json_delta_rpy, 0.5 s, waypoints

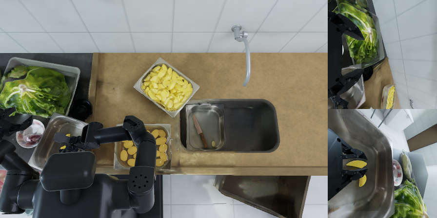R 210 302 232, -3 73 -68, 97 -14 -20, 33. L 385 435 419, 76 -32 -57, -41 -91 -4, 103. Camera 89 -307 1548, 26 0 -96, 0 -100 0

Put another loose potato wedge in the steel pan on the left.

{"right": {"position": {"x": -2.5, "y": 2.8, "z": 1.3}, "rotation": {"roll": 0.5, "pitch": 0.5, "yaw": 0.0}, "grip": 0.40}}
